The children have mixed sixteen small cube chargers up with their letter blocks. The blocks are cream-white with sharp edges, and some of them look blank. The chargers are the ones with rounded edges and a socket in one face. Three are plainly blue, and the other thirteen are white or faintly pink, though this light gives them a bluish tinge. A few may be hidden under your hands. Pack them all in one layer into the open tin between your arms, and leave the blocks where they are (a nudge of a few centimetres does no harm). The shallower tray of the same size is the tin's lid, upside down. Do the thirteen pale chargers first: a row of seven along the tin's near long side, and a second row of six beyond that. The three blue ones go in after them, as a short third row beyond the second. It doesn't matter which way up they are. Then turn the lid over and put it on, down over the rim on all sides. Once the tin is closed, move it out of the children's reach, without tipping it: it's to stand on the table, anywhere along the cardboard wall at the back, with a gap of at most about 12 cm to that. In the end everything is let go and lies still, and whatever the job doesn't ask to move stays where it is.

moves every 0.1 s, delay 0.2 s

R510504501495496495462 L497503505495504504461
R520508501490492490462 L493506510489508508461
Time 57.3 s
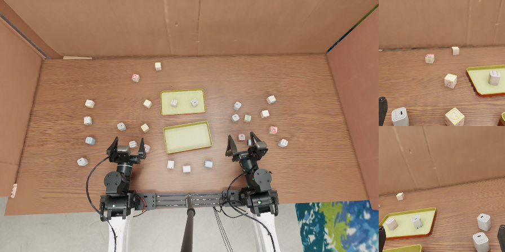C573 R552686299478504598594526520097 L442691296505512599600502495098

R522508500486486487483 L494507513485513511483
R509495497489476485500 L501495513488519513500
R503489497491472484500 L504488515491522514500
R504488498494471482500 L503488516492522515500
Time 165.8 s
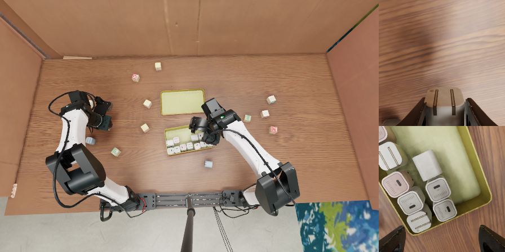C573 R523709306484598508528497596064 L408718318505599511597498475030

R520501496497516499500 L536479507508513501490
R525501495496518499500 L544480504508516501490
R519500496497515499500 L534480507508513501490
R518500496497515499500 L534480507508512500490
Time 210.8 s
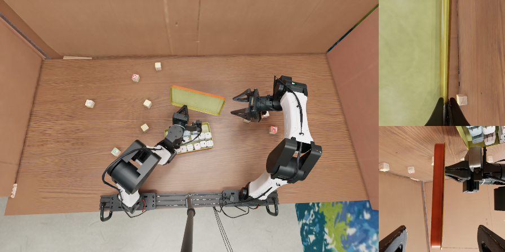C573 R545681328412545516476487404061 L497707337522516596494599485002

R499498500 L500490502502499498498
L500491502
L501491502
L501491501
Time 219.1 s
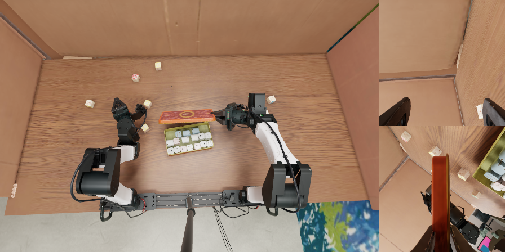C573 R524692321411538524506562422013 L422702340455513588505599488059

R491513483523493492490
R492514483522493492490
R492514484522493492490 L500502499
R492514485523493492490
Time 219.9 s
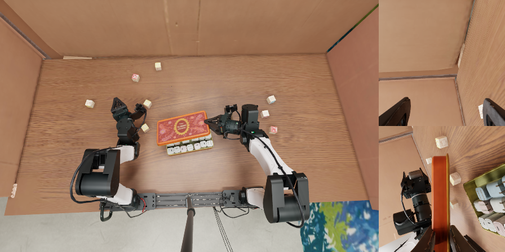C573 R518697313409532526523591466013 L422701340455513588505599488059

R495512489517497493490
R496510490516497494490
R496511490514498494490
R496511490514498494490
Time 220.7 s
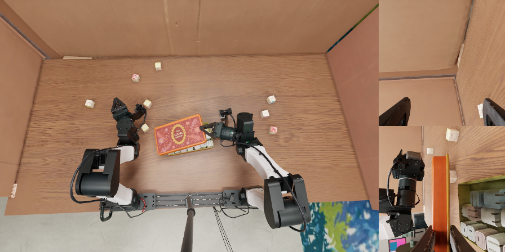C573 R513700308408529526530595501014 L422701340455513588505599488059

R501507497501502497490
R501507497500502497490
R501506498501502497490
R501504499
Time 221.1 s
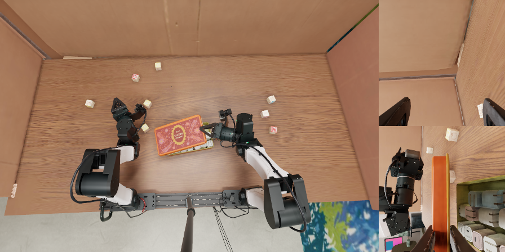C573 R513700308408530526531595503013 L422701340455513588505599488059

R501503499
hold
hold
hold
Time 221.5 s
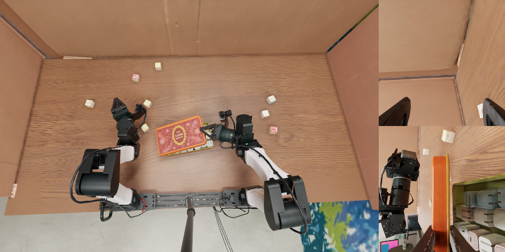C573 R514702307409531527533594503013 L422702340455513588505599488059

hold
R502507497499501501490
R505513494
R505516495
R505515499
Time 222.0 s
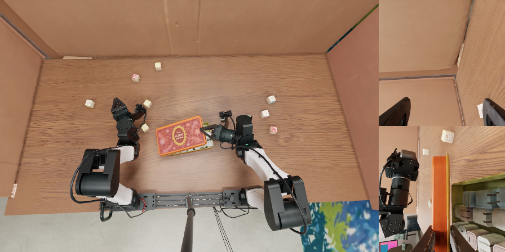C573 R514703306409531528534594504013 L422702340455513588505599488059

R503511501
R503508502
R503504502
R503503502
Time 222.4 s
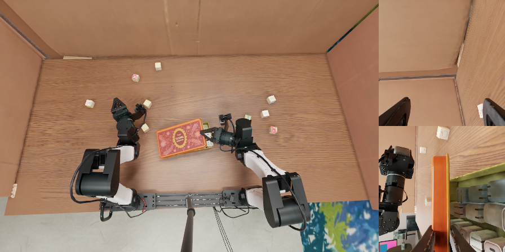C573 R514706305409531528534594504013 L422701340455513588505599488059

R508503503
R512504504
R515504503
R514502503
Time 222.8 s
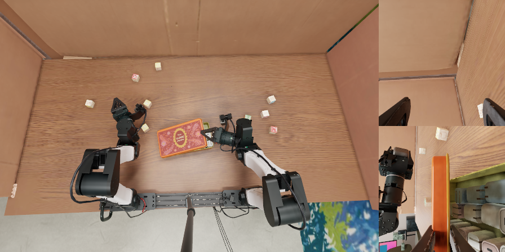C573 R515707305410532529534594503013 L422701340455513588505599488059

R514502504
R514503505
R513508505500500503490
R511513505500500505490
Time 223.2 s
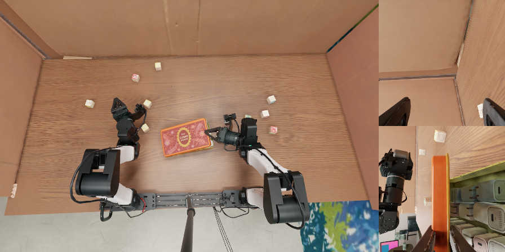C573 R520707306409531528533594503013 L422701340455513588505599488059

R510518503498500507490
R509517500497500509490
R509516500496500510490
R509518500494501511490
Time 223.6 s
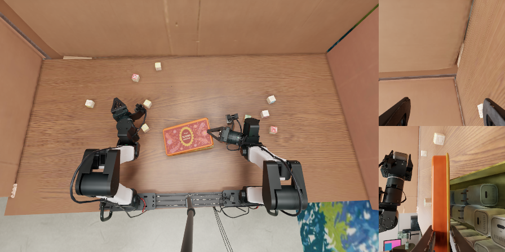C573 R523711307408526528528596505013 L422701340455513588505599488059

R509518500492501510490
R508519500490502509490
R506513500492502506490
R505509499492501504490
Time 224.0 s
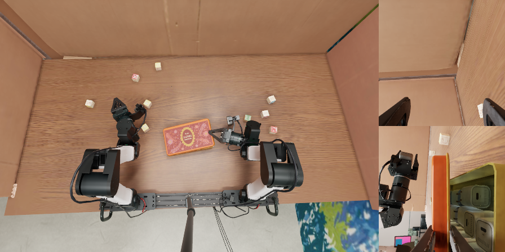C573 R524715308405516527518598507013 L422701340455513588505599488059

R507505500494501503490
R508503501496501502490
R511502501496501502490
R512501503
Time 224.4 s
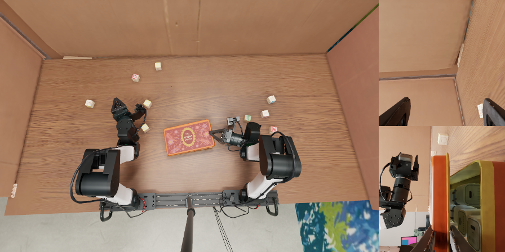C573 R525718307405514527515599503013 L422701340455513588505599488059

R510498505501501501518
R509497506503501500518
R509497506503502500514
R508495507504502500500
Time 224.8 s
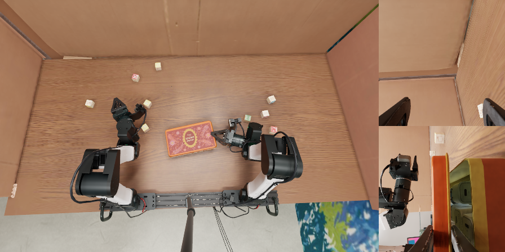C573 R527719307405514527514599496023 L422701340455513588505599488059

R512494508504503500500
R516495508503504500500
R520494509503506500500
R520493509505506500500
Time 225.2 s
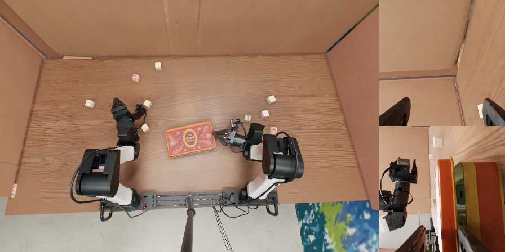C573 R530720307406515530514599496030 L422701340455513588505599488059

R518493508505505500500
R515494506504504500500
R513494505503503501500
R512494504502503501500
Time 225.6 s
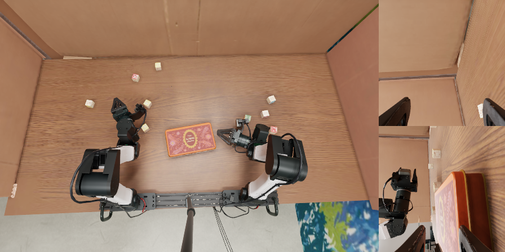C573 R535720309408515536514599496030 L422701340455513588505599488059

R512495503502503501500
R512495503502503501500
R511496503502503501500
R507496502
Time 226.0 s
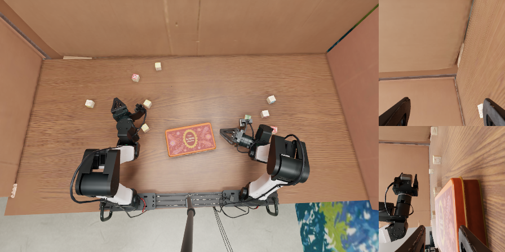C573 R538719310409514540514599496030 L422701340455513588505599488059

R504496501
R503497500
R503497500
R503497500
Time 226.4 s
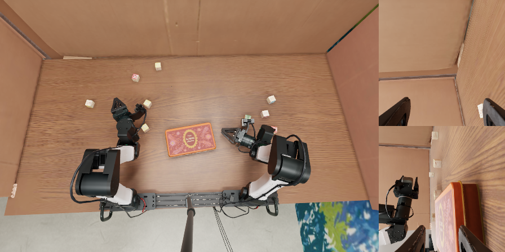C573 R540719311410514542514599498030 L422701340455513588505599488059

R503497500
R502497500
R501498500
hold
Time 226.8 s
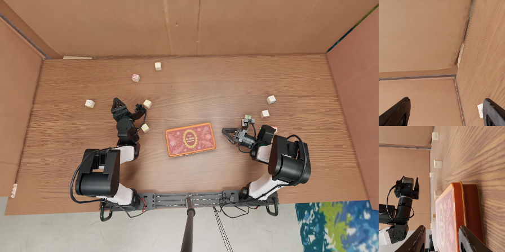C573 R540719311411513543514599498030 L422701340455513588505599488059

hold
hold
hold
R495489495499498492500
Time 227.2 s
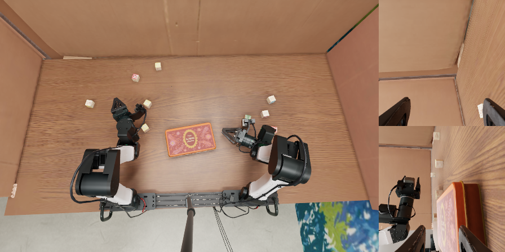C573 R540718311410513542513599498030 L422701340455513588505599488059

R490480490498496485500
R486471493510493474540
R484474499517491469540
R482486494513491468534
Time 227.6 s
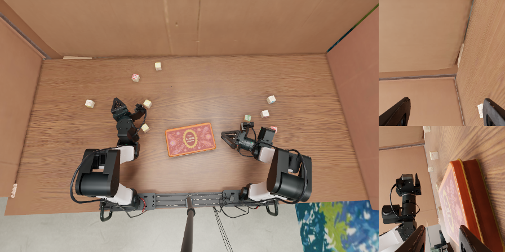C573 R539716305410519539512597480030 L422701340455513588505599488059

R482494491508492469517
R481499490506493469508
R480501488505494469500
R480503487503495469500
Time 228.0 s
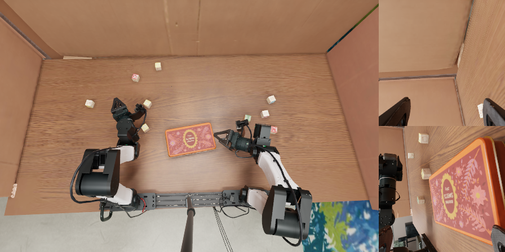C573 R531707299414541530541591493086 L422701340455513588505599488059

R480504486501497470500
R481505487500499471500
R481504488500500471500
R483506490501501471500
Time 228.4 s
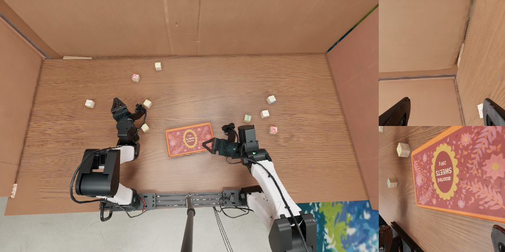C573 R521708289425563521565576502086 L422701340455513588505599488059

R485507492502501471500
R488512495502502471500
R489517497502502471500
R492521499503501472500
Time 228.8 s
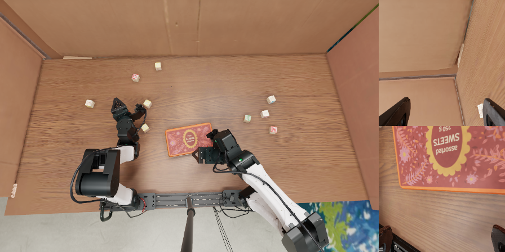C573 R513710280443581513582557508086 L422701340455513588505599488059

R493523500504500472500
R495527502504499472500
R495530504505498473500
R497533505505497473500
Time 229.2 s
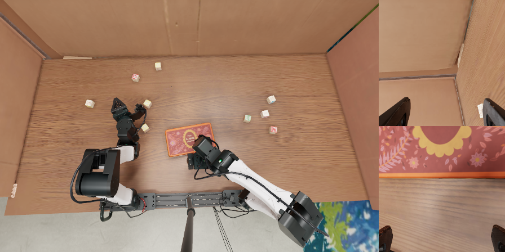C573 R509717275466594508594533511086 L422701340455513588505599488059

R497535504505496473500
R498522506505497481500
R500509508506499489500
R500499510506500494500
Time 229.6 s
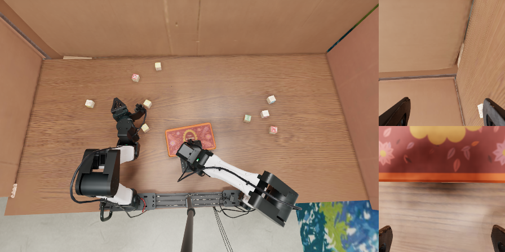C573 R507729273491599506598508516086 L422701340455513588505599488059

R498498508505499496500
R497499516505499496500
R496499525504499496500
R495500531504499496500
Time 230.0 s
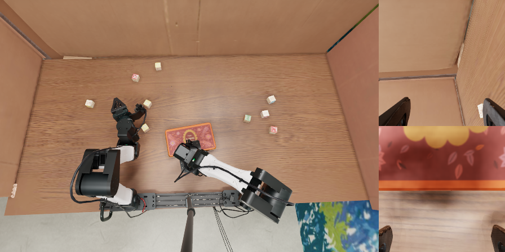C573 R507730274494600507599504516086 L422701340455513588505599488059

R497500533503498496500
R496501535504502496500
R494501537505505497500
R493501544507509497500
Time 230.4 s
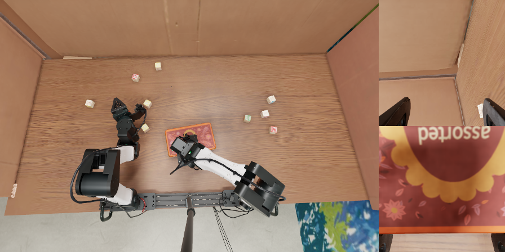C573 R504730281495599509599503515086 L422701340455513588505599488059

R492500553509512498500
R495499549509511498500
R497499551510512497500
R498499553510513496500
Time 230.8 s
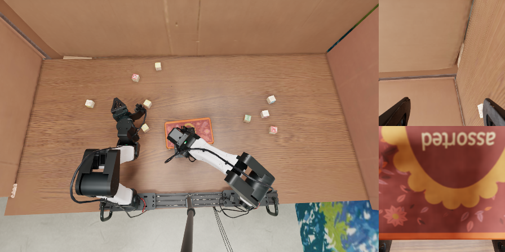C573 R501731291496599510600503508086 L422701340455513588505599488059

R500500549510512496500
R503500551510513495500
R505500553509514495500
R506501550509513495500
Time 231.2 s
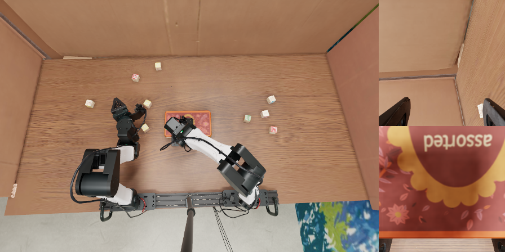C573 R498730302497599515600503499086 L422701340455513588505599488059

R509501552510513495500
R511501552509514494500
R511501548508513494500
R516501551509509494500
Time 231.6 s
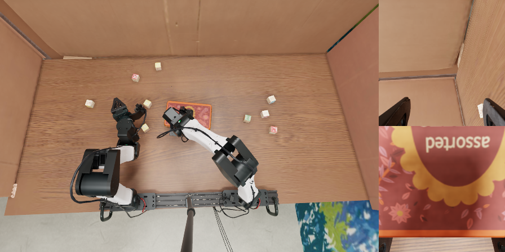C573 R495730315499598520599504487086 L422701340455513588505599488059

R520501552510505493500
R521501547509503493500
R523502549509499493500
R524502551509495493500
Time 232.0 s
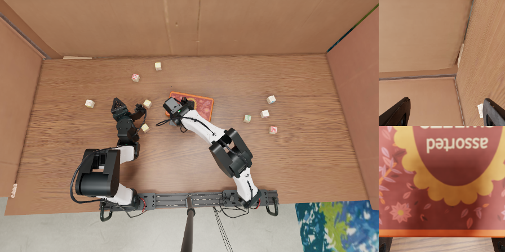C573 R496731327501597524598504479086 L422701340455513588505599488059

R522502548509494493500
R522501549509493493500
R521501551509492492500
R519502546508492493500
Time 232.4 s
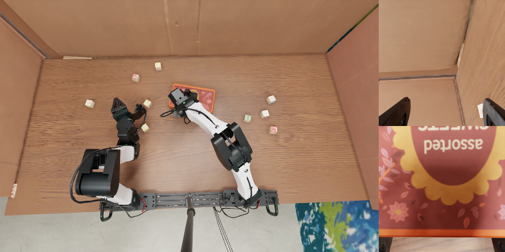C573 R500731339501596530598505482086 L422701340455513588505599488059

R519501549508492493500
R518501550508491494500
R516502545507492494500
R516502546507491495500
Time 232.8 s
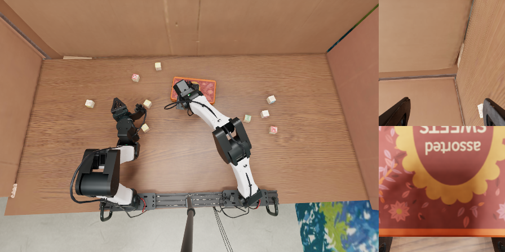C573 R503731351500594535599504489086 L422701340455513588505599488059

R514501549507491495500
R512502544507492496500
R511502539506492496500
R509503534505493496500
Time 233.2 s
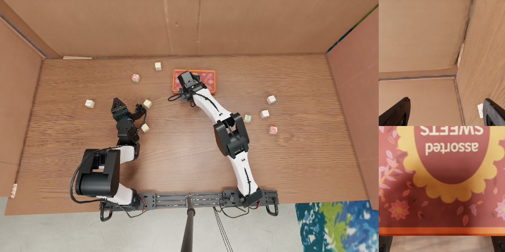C573 R506731364498591540600504497086 L422701340455513588505599488059

R507503526504494497500
R507503516502496497500
R506502509501498497500
R505503509502499498500
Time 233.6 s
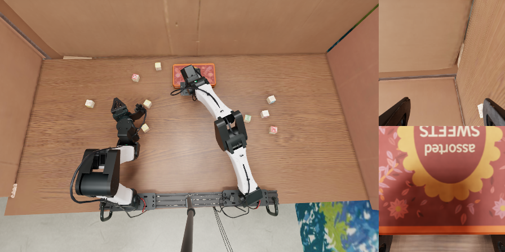C573 R507731373497590544600503502086 L422701340455513588505599488059

R505497494502499498500
R506491480502499498500
R507486469
R504466462
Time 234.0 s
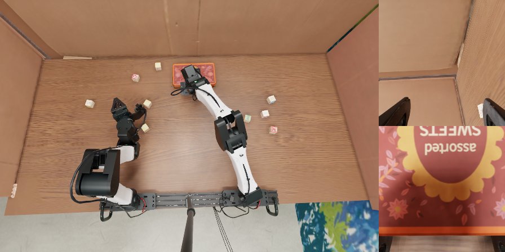C573 R507732372496590544600503503086 L422701340455513588505599488059

R502454460
R498448455503500499500
R496448452503500499500
R498466466
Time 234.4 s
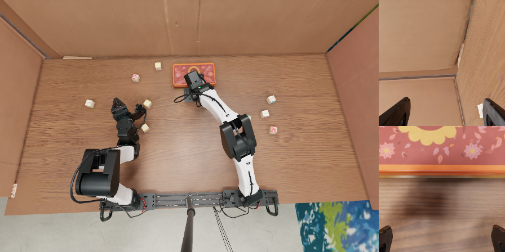C573 R511725361497590543600501504086 L422701340455513588505599488059

R500484481
R502499489500502498500
R503504490498502498500
R502501491
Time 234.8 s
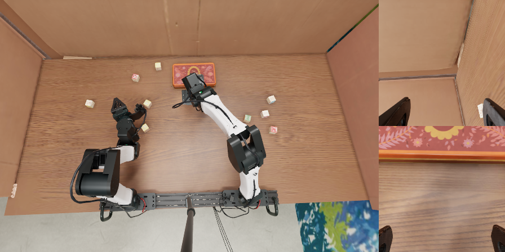C573 R509713353495589546600502505086 L422701340455513588505599488059

R501499493
R501499494
R500497495
R500496497
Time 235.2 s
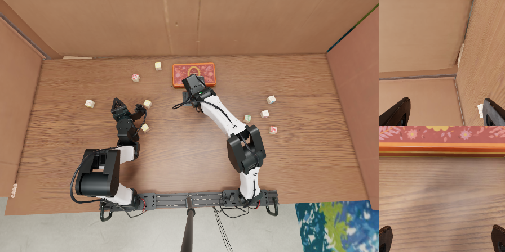C573 R510715352497590545600501504086 L422701340455513588505599488059

R500496499
R500498500
hold
hold
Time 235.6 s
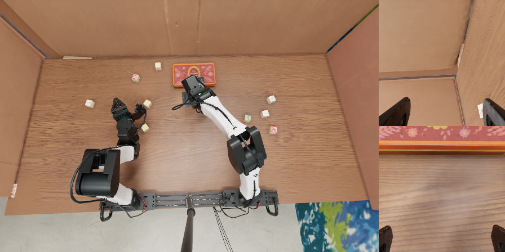C573 R510714351498589545600501503086 L422701340455513588505599488059

hold
hold
hold
hold
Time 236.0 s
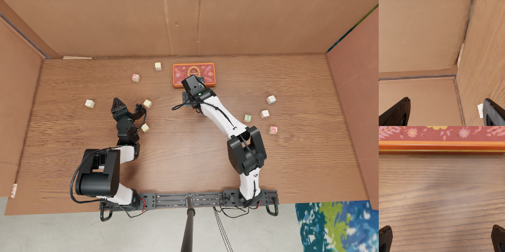C573 R510714351498589545600501503086 L422701340455513588505599488059

hold
hold
hold
hold
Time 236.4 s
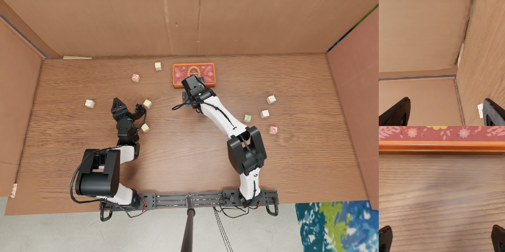C573 R510714351498589545600501503086 L422701340455513588505599488059

hold
hold
hold
